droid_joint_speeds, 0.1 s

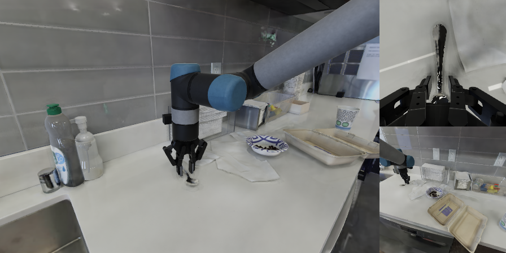R joints -174 -62 96 -123 -90 22, 609 199 24, 0 0 -100, -27 -96 0, 28. Camera 228 491 341, 73 -59 -35, -63 -78 0

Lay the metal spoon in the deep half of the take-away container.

[0.00, 0.00, -0.01, 0.01, 0.00, 0.02, 0.71]
